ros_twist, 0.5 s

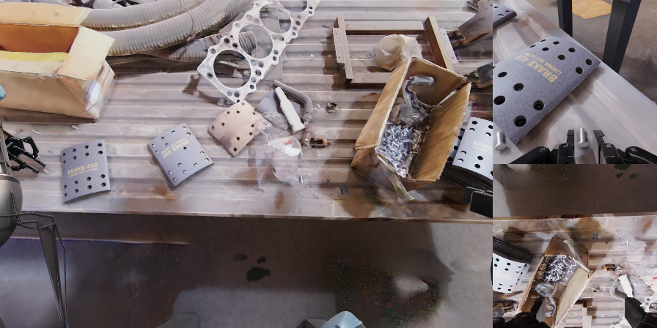R 372 -371 440, 50 -2 -87, 3 100 0, 88. L 552 741 27, -37 -59 -72, -84 54 0, 24. Camera 251 -1 838, 38 4 -93, 4 -100 -2

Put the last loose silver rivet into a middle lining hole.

right_twist: {linear: {x: 0.000, y: 0.000, z: 0.000}, angular: {x: 0.00, y: 0.00, z: 0.00}}
right_gripper: {position: 0.088}
left_twist: {linear: {x: -0.001, y: -0.002, z: -0.009}, angular: {x: 0.00, y: 0.00, z: 0.01}}
left_gripper: {position: 0.024}
